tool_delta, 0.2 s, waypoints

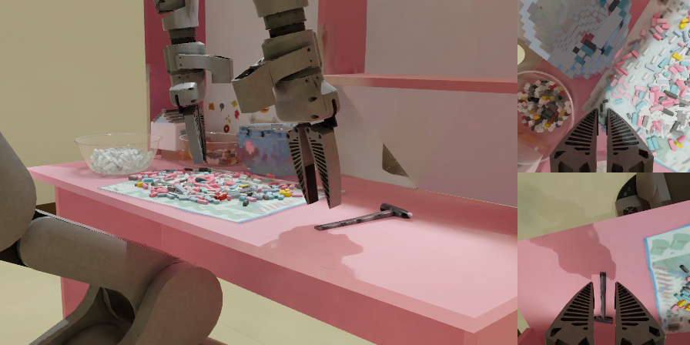R 93 208 911, 22 97 2, -51 10 86, 44. L -127 220 1344, 11 99 2, -15 4 -99, 18. Camera 258, 0 19 98, 100 0 0

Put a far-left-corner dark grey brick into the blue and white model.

R501498502501500501501 L499499503500500500501
